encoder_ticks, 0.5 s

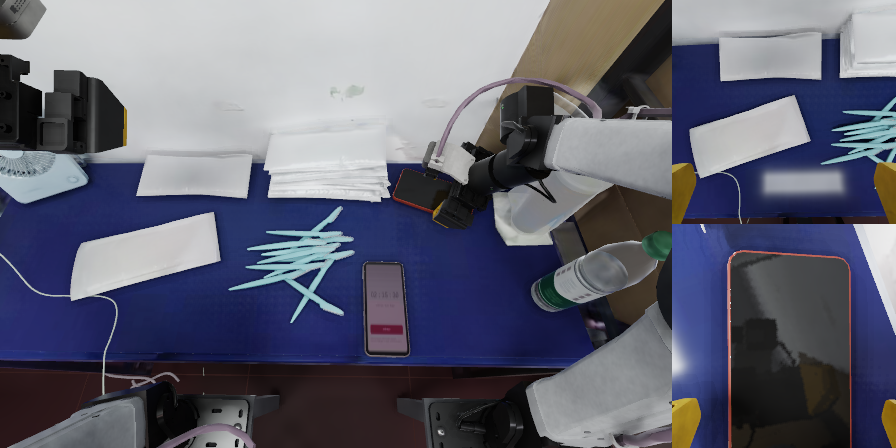R joints -5 106 63 -29 -19 -72, 391 -206 46, 32 32 -89, 91 -38 20, 94. L joints 12 76 99 -85 6 12, 270 273 328, 48 0 -88, -1 -100 -1, 94. Camera 54 2 549, 46 1 -89, 1 -100 -1
1994,3254,2770,1716,1827,1234,94,2186,2917,3173,1084,2115,2184,94

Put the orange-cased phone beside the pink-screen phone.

2005,3288,2751,1772,1828,1240,94,2186,2917,3173,1084,2115,2184,94
